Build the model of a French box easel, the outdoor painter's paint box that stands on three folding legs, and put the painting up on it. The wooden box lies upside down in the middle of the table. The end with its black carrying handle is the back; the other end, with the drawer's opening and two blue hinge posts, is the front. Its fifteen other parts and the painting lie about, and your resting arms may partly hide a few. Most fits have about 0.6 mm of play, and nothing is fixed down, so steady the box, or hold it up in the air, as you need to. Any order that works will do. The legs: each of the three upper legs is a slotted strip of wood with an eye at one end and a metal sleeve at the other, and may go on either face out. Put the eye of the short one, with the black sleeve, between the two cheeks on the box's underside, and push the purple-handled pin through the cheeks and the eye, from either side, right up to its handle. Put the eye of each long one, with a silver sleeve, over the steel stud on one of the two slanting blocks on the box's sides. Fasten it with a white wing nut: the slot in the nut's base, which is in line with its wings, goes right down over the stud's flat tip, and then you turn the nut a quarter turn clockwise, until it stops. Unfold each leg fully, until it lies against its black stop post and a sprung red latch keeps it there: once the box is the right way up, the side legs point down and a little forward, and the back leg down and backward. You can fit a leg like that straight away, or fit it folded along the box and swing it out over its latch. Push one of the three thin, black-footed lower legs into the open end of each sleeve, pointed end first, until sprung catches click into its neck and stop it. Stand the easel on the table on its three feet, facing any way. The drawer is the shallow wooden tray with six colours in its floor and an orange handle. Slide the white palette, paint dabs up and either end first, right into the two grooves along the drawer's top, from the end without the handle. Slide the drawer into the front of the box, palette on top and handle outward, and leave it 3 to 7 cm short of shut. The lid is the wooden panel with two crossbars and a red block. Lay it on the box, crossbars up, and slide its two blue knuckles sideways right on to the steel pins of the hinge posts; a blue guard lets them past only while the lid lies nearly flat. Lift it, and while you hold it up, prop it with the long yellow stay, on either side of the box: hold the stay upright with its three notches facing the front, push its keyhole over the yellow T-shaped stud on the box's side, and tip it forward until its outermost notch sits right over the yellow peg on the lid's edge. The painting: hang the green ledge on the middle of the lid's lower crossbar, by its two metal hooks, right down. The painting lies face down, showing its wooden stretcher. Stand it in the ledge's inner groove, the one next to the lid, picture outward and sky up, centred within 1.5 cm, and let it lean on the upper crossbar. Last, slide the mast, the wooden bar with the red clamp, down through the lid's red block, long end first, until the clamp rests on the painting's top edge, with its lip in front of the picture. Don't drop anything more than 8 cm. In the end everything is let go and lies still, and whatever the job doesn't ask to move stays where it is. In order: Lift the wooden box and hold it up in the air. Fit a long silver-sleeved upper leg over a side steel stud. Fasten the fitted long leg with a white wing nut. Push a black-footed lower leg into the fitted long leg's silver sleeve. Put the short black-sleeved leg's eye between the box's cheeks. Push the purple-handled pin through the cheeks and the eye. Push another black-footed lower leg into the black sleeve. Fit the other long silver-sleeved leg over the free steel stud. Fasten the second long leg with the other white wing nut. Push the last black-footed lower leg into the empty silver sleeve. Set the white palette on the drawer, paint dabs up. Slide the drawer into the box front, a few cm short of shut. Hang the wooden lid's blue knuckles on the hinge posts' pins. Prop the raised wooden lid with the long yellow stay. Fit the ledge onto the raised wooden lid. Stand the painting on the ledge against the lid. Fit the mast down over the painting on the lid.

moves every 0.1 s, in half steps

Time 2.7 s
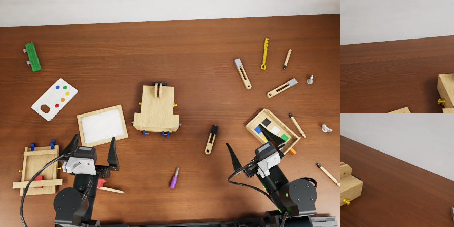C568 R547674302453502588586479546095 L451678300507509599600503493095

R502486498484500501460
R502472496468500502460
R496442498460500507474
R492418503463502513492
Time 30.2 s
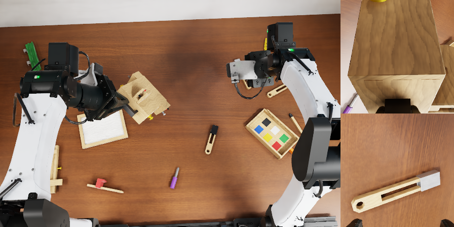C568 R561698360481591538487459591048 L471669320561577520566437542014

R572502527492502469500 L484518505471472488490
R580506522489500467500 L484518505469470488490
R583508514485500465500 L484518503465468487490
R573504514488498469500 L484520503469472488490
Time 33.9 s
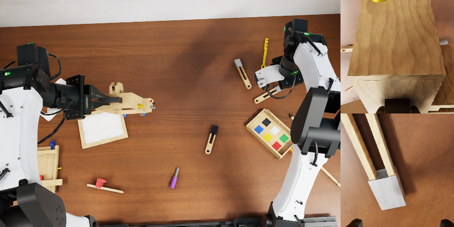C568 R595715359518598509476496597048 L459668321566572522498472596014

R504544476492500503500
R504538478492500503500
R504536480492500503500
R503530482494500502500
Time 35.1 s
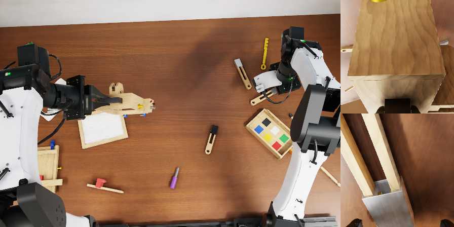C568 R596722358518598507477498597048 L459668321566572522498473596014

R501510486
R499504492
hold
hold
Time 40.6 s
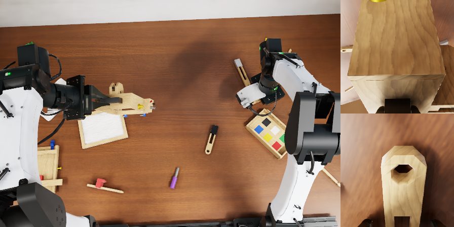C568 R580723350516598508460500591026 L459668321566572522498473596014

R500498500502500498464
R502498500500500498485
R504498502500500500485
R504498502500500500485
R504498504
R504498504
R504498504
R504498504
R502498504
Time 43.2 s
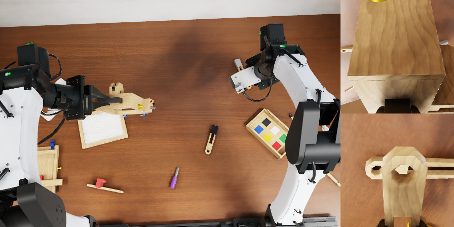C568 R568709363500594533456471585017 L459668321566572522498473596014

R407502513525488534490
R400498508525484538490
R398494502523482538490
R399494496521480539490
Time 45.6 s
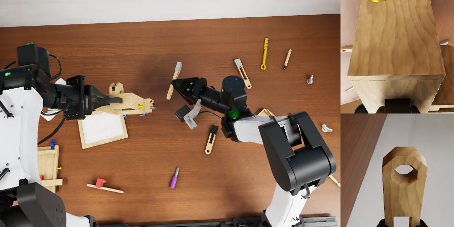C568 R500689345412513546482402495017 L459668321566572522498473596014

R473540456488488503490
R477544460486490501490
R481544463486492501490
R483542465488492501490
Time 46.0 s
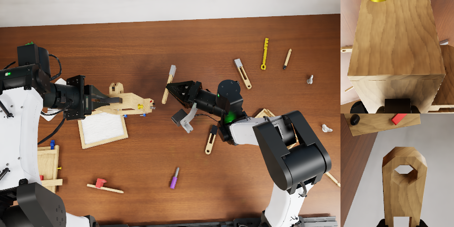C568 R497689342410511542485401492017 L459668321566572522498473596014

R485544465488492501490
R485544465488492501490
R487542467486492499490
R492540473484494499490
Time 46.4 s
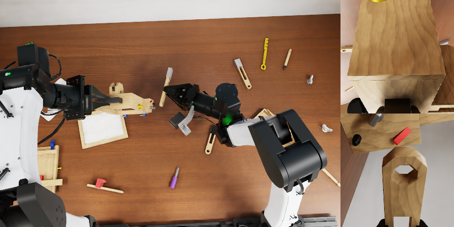C568 R495689340409509540486401491017 L459668321566572522498473596014

R494538476486494499490
R496538476486496499490
R496538478486496497490
R496536478486496497490
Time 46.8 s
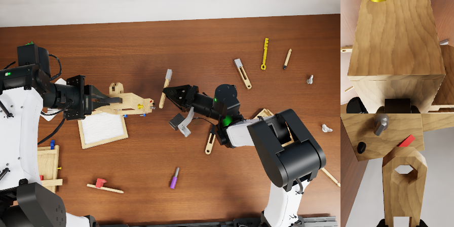C568 R495691339409510540486401492017 L459668321566572522498473596014

R499530482488496499490
R499522488492498499490
R500510494
hold
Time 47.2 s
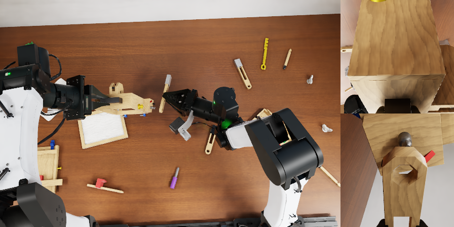C568 R494694337408512538485401497017 L459668321566572522498473596014

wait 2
R494500502
R490500505
R485500507500498500490
R483498511
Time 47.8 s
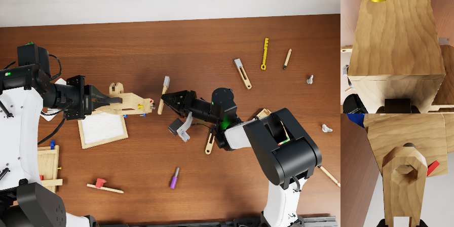C568 R493696336408513537485401498017 L459668321566572522498473596014

R487492515
R491486515
R495484516
R495486516
R495486516
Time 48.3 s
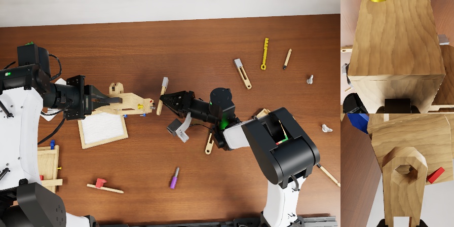C568 R492696336408513536485401498017 L459668321566572522498473596014

R495486516
R497488512
R499494508
R500498506
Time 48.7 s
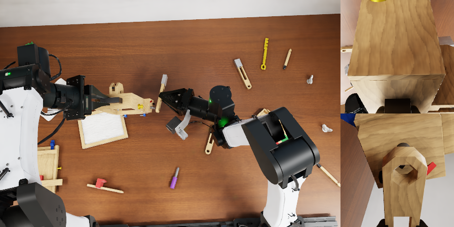C568 R492694337408512536486401497017 L459668321566572522498473596014

hold
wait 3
R500502502
R498502502
hold
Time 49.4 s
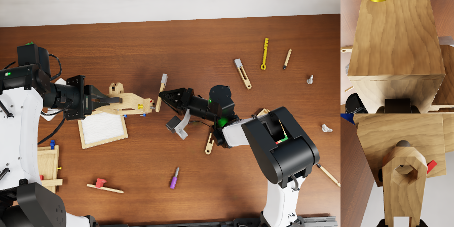C568 R492694338408512536486401497017 L459668321566572522498473596014

R496500502
R496500500
R494500500
R496500500500502500490
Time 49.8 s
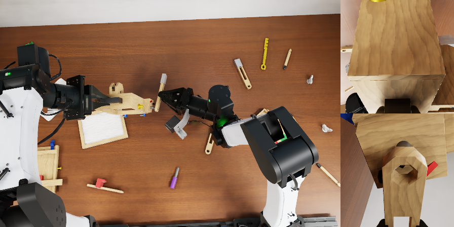C568 R491694338408512537486401497017 L459668321566572522498473596014

R496500500
R496500500
R496500500
R494500502
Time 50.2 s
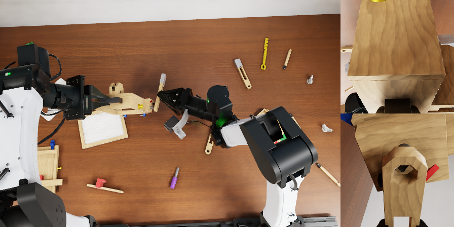C568 R490695338408512537485401497017 L459668321566572522498473596014

R492500503
R492500503
R492502501
R494502500
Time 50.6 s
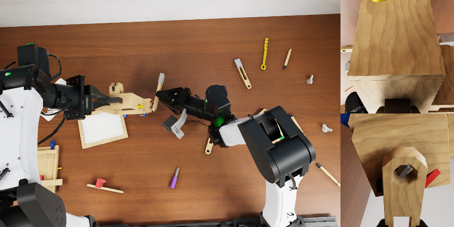C568 R489695338408512537485401497017 L459668321566572522498473596014

hold
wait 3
R496500502
R492500503
R488502503
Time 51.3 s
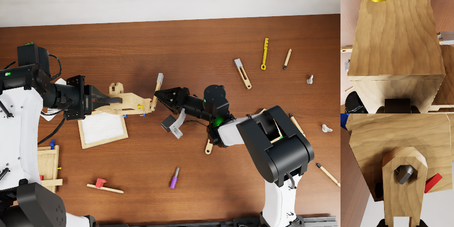C568 R488695339408512537486401496017 L459668321566572522498473596014

R488504503
R492502501
hold
hold
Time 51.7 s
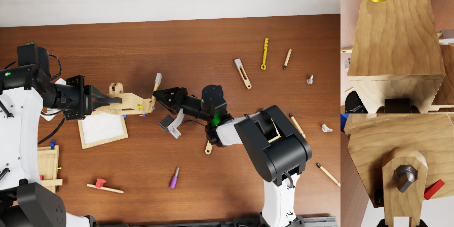C568 R487695339408512537485401497017 L459668321566572522498473596014

hold
R498500500500502500516
R498500500500500500516
R500500500500500500513
hold
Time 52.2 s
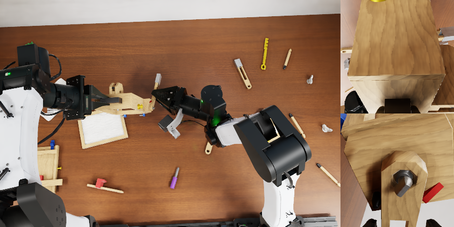C568 R486695339408512538485401496031 L459668321566572522498473596014

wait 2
R520498496
R532496496
R537496489
R541494487
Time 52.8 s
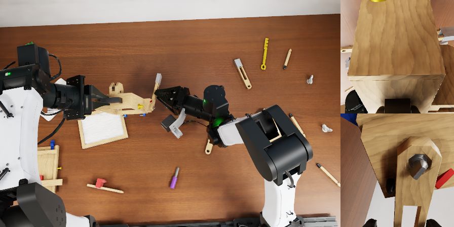C568 R489696340409513539485401498031 L459668321566572522498473596014

R535486483
R531482484
R529480484504496500500
R527476484506496502500
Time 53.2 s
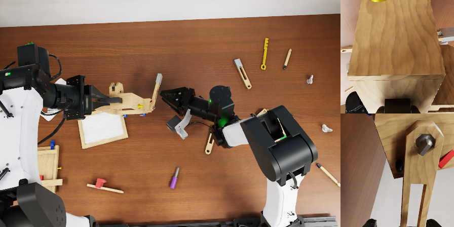C568 R493697339409514539485401500031 L459668321566572522498473596014

R527476482506496502500
R523480482506496500500
R517480485506496502500
R513480487508496501500
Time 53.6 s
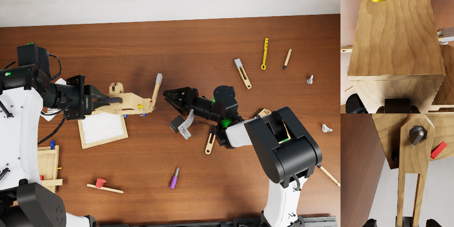C568 R495696339409514539485401500031 L459668321566572522498473596014

R511484487506496500500
R511484487506496500500
R511484487506496500500
R511484487506498500500
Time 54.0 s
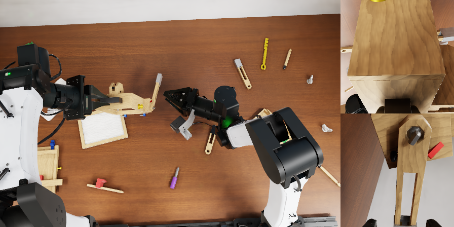C568 R496695338409513538485401499031 L459668321566572522498473596014

R507488489
R504494494
R502498496
hold
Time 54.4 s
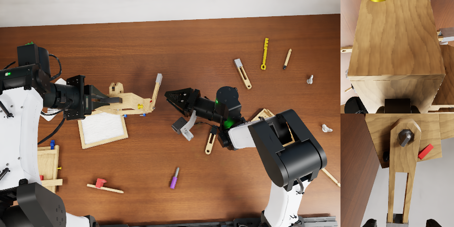C568 R496694337408513538485401497031 L459668321566572522498473596014

hold
hold
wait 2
R522502522492508499495
R544504545484518497495
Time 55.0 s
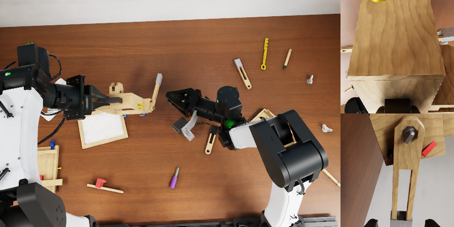C568 R498695338409516539483401501028 L459668321566572522498473596014

R552498556484522497500
R553490566486524499500
R552488574486528499500
R550488572486528499500
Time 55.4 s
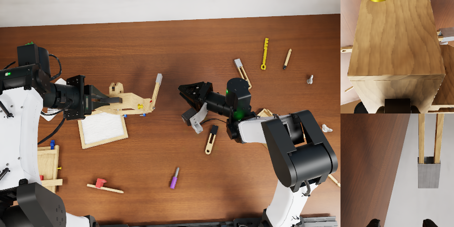C568 R508698345415524547481403515027 L459668321566572522498473596014

R553492570486530497500
R562492572486530497500
R557490568488528497500
R561490568488530497500
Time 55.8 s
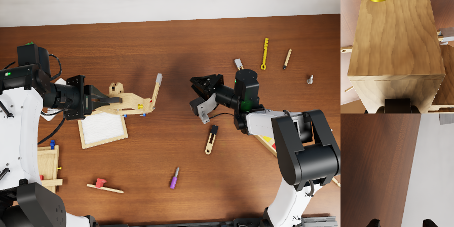C568 R517701353423533554480406529027 L459668321566572522498473596014

R565492565486532497500
R561490562488530499500
R569490559488530497500
R573494557484532497500
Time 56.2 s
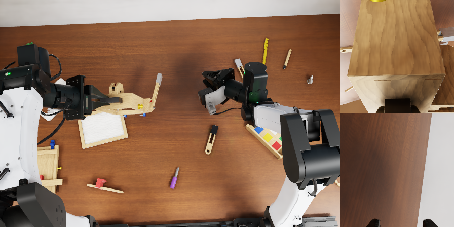C568 R528703359432542560483411543027 L459668321566572522498473596014

R566492553488530497500
R570490553488530497500
R576494548486532497500
R571492543488530497500
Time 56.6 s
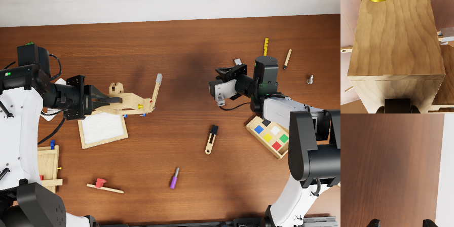C568 R540705364442551564487417554027 L459668321566572522498473596014

R577494540486530497500
R581496538484532497500
R573492537488528497500
R577494532486530497500
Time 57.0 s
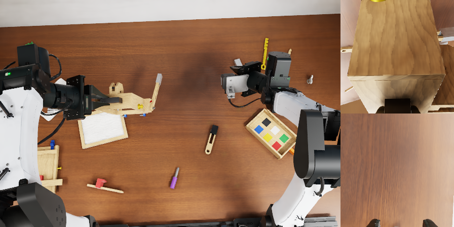C568 R551707367452559565494424565027 L459668321566572522498473596014

R582498526482532495500
R576498524486530495500
R580496522486530495500
R583498516484530495500
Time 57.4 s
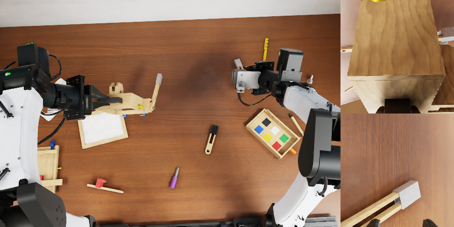C568 R563708367462568563502433574027 L459668321566572522498473596014

R577498516486528497500
R581498514486530495500
R583502506482530495500
R577502504482528495500
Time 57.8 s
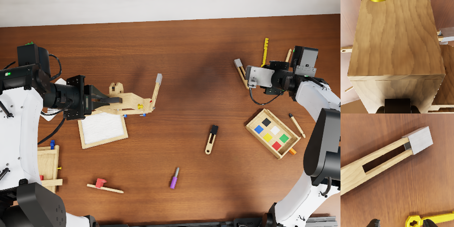C568 R576708365472575559512441580027 L459668321566572522498473596014

R580502502482530495500
R584504496480530496500
R576506494482528497500
R579508490482530495500
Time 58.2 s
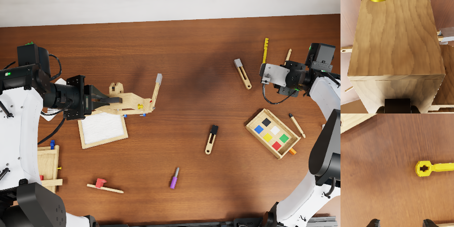C568 R587707362480582554522450584027 L459668321566572522498473596014

R579510482478530496500
R573510484480528496500
R577508482480528496500
R576510474476530498500
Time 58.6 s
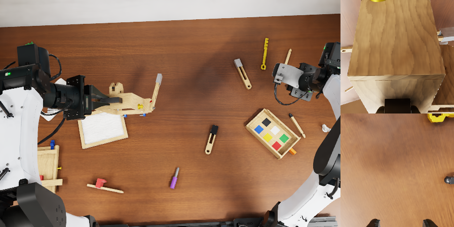C568 R598707356488588545533461586027 L459668321566572522498473596014

R570512475478528498500
R572508472478528496500
R572506464476528496500
R568506467478526496500
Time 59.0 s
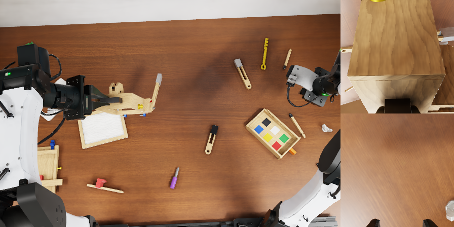C568 R608706348493593535545471585027 L459668321566572522498473596014

R569504463478526496500
R567504455476528496500
R563504459478526496500
R563500455476526496500
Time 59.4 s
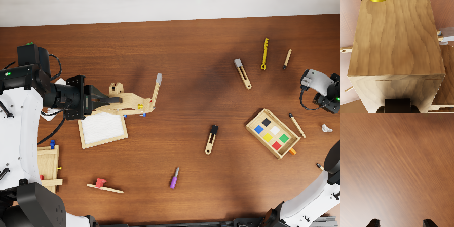C568 R617705339497597524556482581027 L459668321566572522498473596014

R560500451474524498500
R559500453476524496500
R546506472484518495500
R536508477486514495500
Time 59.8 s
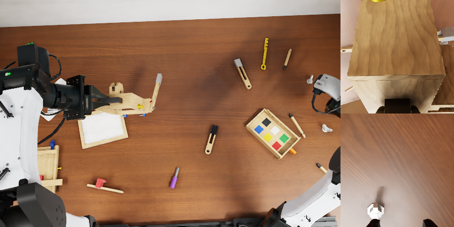C568 R623703331499599514564490576027 L459668321566572522498473596014

R528508476484512497500
R530508476484514499500
R531508482488512497500
R527510486490510497500
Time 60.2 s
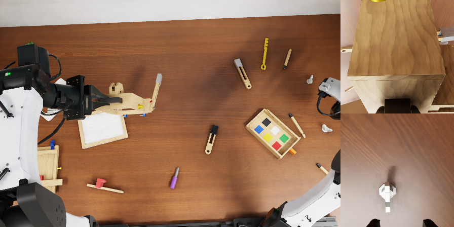C568 R626702326499600508568495574027 L459668321566572522498473596014

R523510486490508499500
R521508488490508499500
R521508490490508497500
R521510490490508497500
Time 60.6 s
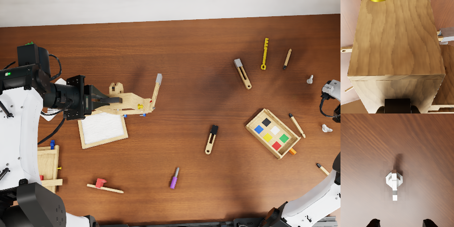C568 R627701323498600505570497572027 L459668321566572522498473596014

R519510493490508499500
R520510496492506499500
R516512503494504498500
R514512505496502498500
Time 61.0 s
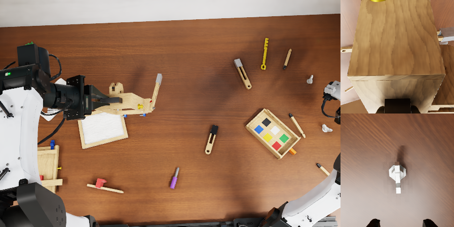C568 R628701322498600503571499571027 L459668321566572522498473596014

R512512505496502498500
R512512505494502498500
R510512503
R506506502
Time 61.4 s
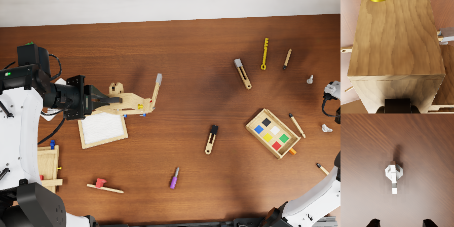C568 R629703323498600501571500570027 L459668321566572522498473596014

hold
hold
hold
hold
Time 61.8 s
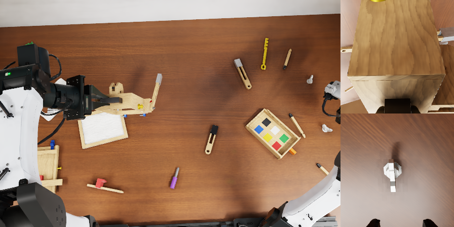C568 R630703323499600501572500570027 L459668321566572522498473596014

hold
R498530498502496500500
R498552496502492500500
R491556489498492502500
R487556481496490504500
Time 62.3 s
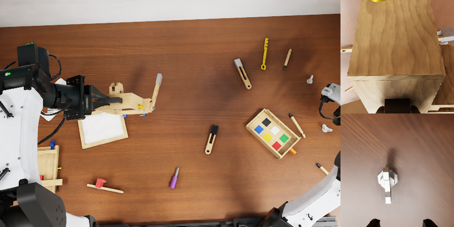C568 R630708323501600503571498571027 L459668321566572522498473596014

R491552485496490504500
R489552481496490504500
R491548483496492504500
R489542481496492504500
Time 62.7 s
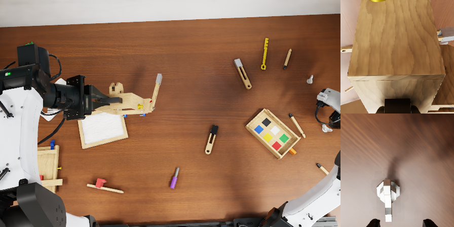C568 R630714323501600503569497573027 L459668321566572522498473596014

R489536483496494504500
R491534485496494504500
R491530487496496504500
R491532487496496504500
